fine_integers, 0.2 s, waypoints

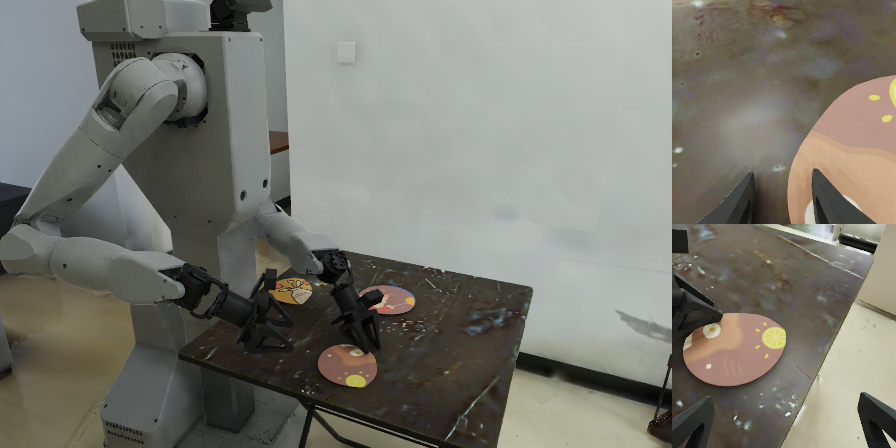R 388 -354 133, 78 35 -52, 41 -91 0, 89. L 509 -167 15, 60 -39 -70, -54 -84 1, 35. Camera 766 -1130 677, -32 89 -34, 94 34 0
38832,-35403,13317,-25200,-5339,-14136,8933,50863,-16691,1496,25938,-7483,10917,3489

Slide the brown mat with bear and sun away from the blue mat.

38993,-35946,13594,-25326,-5176,-14257,8934,49179,-19414,1496,25729,-7810,10636,3400
